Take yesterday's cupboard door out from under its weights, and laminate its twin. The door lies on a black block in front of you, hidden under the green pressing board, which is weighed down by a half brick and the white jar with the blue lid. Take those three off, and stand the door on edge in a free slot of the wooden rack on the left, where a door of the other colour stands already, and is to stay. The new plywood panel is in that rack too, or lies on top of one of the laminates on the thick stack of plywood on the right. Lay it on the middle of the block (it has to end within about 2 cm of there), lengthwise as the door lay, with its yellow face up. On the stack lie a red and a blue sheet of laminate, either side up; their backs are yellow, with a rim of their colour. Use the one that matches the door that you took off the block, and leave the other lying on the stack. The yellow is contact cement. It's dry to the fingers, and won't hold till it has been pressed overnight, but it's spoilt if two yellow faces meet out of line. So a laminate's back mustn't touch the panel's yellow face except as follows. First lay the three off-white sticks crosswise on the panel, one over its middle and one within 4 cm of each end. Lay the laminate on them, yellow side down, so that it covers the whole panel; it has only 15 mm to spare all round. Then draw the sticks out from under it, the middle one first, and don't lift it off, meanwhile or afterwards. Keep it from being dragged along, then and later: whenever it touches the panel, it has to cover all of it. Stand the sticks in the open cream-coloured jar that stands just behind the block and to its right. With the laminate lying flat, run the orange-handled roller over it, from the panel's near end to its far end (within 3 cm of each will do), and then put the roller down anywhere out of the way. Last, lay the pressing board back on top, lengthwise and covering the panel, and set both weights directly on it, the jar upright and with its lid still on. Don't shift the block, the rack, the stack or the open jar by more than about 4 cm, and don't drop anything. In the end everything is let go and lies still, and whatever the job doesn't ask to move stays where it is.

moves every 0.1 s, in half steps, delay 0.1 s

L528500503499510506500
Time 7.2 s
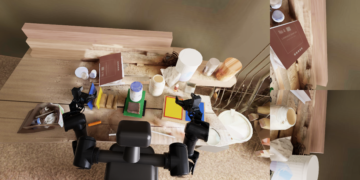C561 R585748384480525595598501520107e576777271 L422752396532527591595498468107e421778287

L555500507499522512500
L595500511494542525500
L622502515489556533500
L634498515487560535500
L632498516485556534500
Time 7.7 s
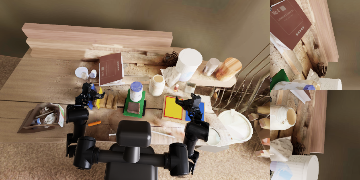C561 R585748384480525595598501520107e576777271 L446753398556542572575512435107e409770298

L632496518485554532500
L632494518485552530500
L630492518483550528500
L630492518481548528500e530392630
L626490520480544524500
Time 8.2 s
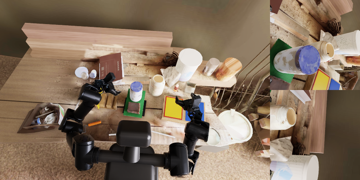C561 R585748384480525595598501520107e576777271 L480754401567567532533511406107e405750326

L622488521482542520500
L594494515485532513500
L563498510489520511500
L529500507495510507500
L510498503
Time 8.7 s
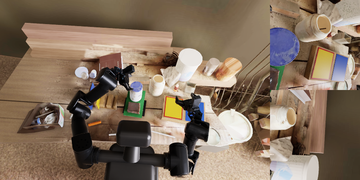C561 R585748384480525595598501520107e576777271 L501753404564577506508501400107e418734344

hold
hold
hold
L510518497
L519536492500498500500
L533552491
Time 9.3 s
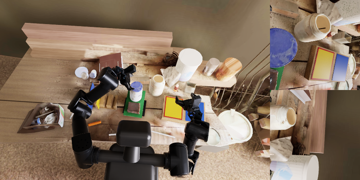C561 R585748384480525595598501520107e576777271 L502755404564577507509502400107e420735344

L540556496
L532546499
L524534498
L512518499498500500460
L504508498498500500460
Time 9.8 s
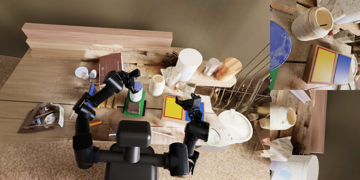C561 R585748384480525595598501520107e576777271 L509764403564577506509501400100e424739343

L500502500500500500460
L500502502500500500460
L500502500500500500460
L500502500500500500460
R472506497498492498500 L496472502
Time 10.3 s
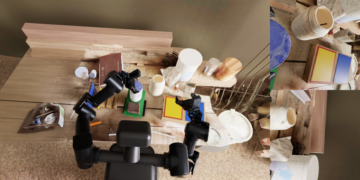C561 R585748384480525595598501520107e577777271 L509765403564577506508501400094e423738343

R445512493498486496500 L492440503500500498490
R404524487491468489500 L457406514503502490490
R380532483484456479500 L426388521504504484490
R372536482479450472500 L389404533502486484490
R368534482479448468500 L378418532500472484490
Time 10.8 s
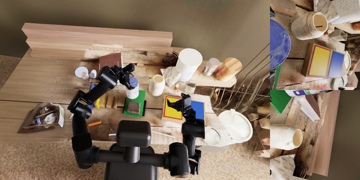C561 R562754380459539582588493547107e585772274 L495747406569572506510498401094e415734343

R370534484479448464500 L368438529497462484490
R370534484476448462500 L364450525495456484490
R374536488474448458500e554412646 L360462525493452489490
R376534490474448456500e526400664 L358470524493450491490
R387536495474450454500 L357480522491446493490
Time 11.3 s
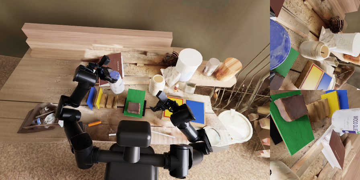C561 R529766375446571545553487584107e597755299 L461737412569566529548489413094e399732335

R385538495472450454500 L357486520491446495490
R394548500472454456500 L361494519492446497490
R408554509474458456500 L353494520490442499490
R434552508483474471500 L337498521490434501490e429438450
R463542510497488486500 L317502521488426501490e441452453
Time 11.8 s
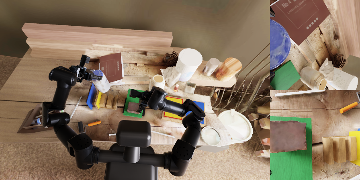C561 R504781373465593506515499599107e587733330 L431740416552570550580482442094e387727327

R484522503e487488511 L311512522488422503490e460472462
R494508499e497484506 L315520520488422505490e477492474
R501496506 L327534514490424505490
R502500504 L342544511490430505490
L362554509493438507490
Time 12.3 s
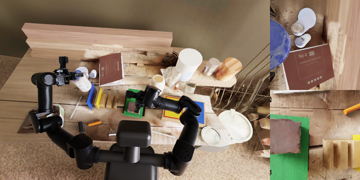C561 R502783373466594505513499599107e583729333 L388748420508578562599486504094e380724320

L374556508495440509490e485508473
L380570505497442510490e487514473
Re505482506 L377582500495444515490
Re505478506 L395600498497458512490
R505496508 L410606501501470510490
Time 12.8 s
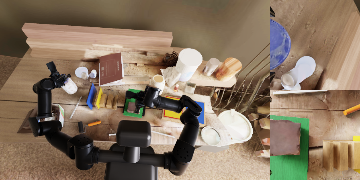C561 R502784373466594505513500599107e583728333 L357767422470578555586497550094e379729316

R502498504 L442606497499484508490
L470602497498492504490
L490570501
Re502482504 L496542498
Re503478506 L498510504502500502514
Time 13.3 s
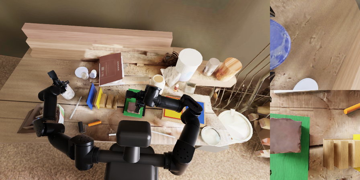C561 R502784372466594504513500599107e583726334 L349789421463577552582501557094e381735315

R503496506 L498498502502500502513
L496494502502500500511
L498500500500500500505
hold
hold
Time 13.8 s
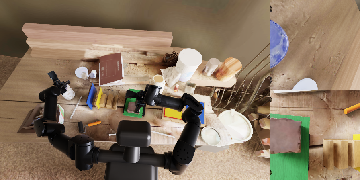C561 R502783373466594505513499599107e583725334 L349788422463577552582501557106e381736315

hold
R488530501
R476560502
R476568496498502498500
R480558496
R488532497498500500460
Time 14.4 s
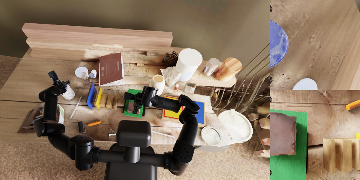C561 R498794374467594506515499599107e580729335 L349788422463577552582501557106e381736315

R496512496498498500460e500492504
R498500500500500502460e502486504
R502498504500500500460
R502498504500500500460
R502498502502500500460
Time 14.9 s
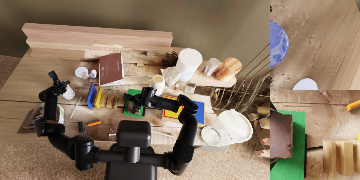C561 R497796374467594505514500599078e579729335 L349788422463577552582501557106e381736315

R500498502502500500460
hold
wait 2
R504478504 L511478485
R511456505 L521456470
R546432522 L532448453502498502500
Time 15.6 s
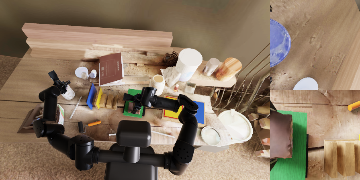C561 R499793373468594504514500599078e583726334 L351784419463577552582501557106e379736310

R582422536 L543454440502496504500
R619450551504502502490 L573476419506494497500
R636482553 L593490405509494489500
R639534545502506498490 L607510397510496483460e510568391
R629564542502508498490 L609514403514498481460e532584394
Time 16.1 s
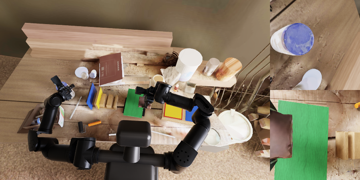C561 R525786383466594506514499599078e597718328 L371776400464575555578492562100e377744290

R603600526498506500490 L616520409516500474460
R586622520 L616518413518500474460
R553626505498504500490 L619520418517504472471
R530620499 L623524422519506470482
R506582495e484550496 L624526428519508468494
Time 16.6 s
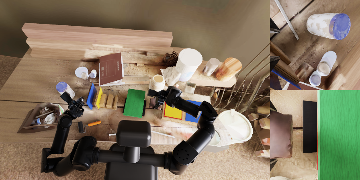C561 R544813389467594507518498598078e603725321 L402780380483571569575464556039e391761265

R498550496e486538497 L628528430519510464500
R492516501500500502521 L630530433519512462500
R494502503500500502521 L632534435516512460500
R496496502500500500519 L633536441516514458500
R498500500500500500507 L635538445518518456500
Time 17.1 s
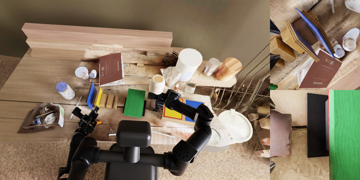C561 R544819388467594507518499598098e601730321 L435786365514556582562431537038e411766241

L634540451518520454500e530466437
L634544455516520452500e508472459
L639550459513524451500
L641548465515526448500
L636546477515528446500
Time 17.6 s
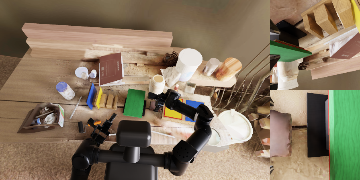C561 R544819388467594507518499598098e601730321 L470795356550526583530405511038e420764233

L635542485515530444500e492544567
L600532499510520461500e480538568
L573526503504514480500
L537510505503508490500
L510502503
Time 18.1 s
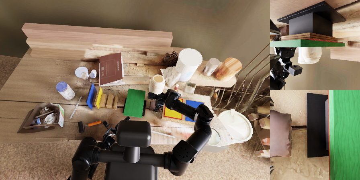C561 R544819388467594507518499598098e601730321 L493802354568501574501400501038e421771242

hold
hold
hold
L516500519
L531500535
L536496539
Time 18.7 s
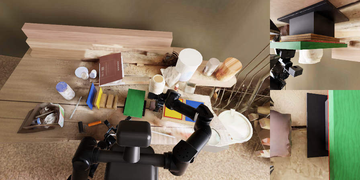C561 R544819388467594507518499598098e601730321 L496802357568501574501400501038e421773246

L529496533e488514543
L514498519500500500461e471506535
L508500503500502502461
L502502500500500500473
L500500500500500500486e490500505
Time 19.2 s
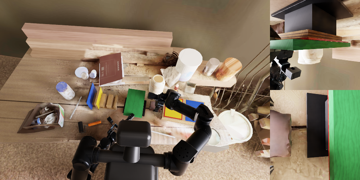C561 R544819388467594507518499598098e601730321 L500802361568501574501400500014e421775252

L500500500500500500486e490500505
L500500500500500500486
hold
hold
R508474497 L496472500503500506490
R518450496 L492446501503500514490
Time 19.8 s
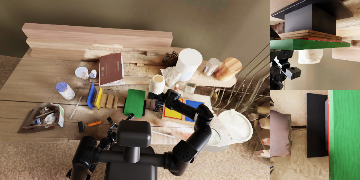C561 R543818387466594506517500599098e602729320 L500801361568503573503400501014e417774252

R533430507504518502500 L457418508512498537490
R539424512506536503500 L425404515520496558490
R555426527511556505500 L396408522525494568490
R566428542513570507500 L388420523523494572490
R581444553511574509500 L380442525519496575490
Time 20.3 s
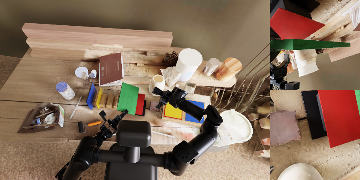C561 R554800393469592525553495585098e608726315 L481784365558528577553415491014e402766252

R586456560509572509500e502532482 L378450526517496573490
R577478551505554506500e493530493 L372472528515496575490
R550492535503534506500 L374482528513498577490
R524502516500516502500 L380502529509498577490
R508502503498506500500 L388512529507498576490e457454536
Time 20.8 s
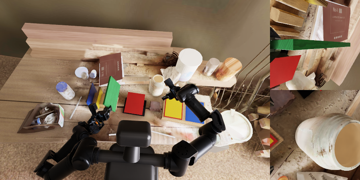C561 R569794404478588542582493556098e609730312 L449781371528551582594470487014e382752260

R502504496 L424524521505500558490e478478526
R504502498 L454524518506500540490
R504500498 L481546508504500520490
R504500498 L496566504
R504502498 L502574500
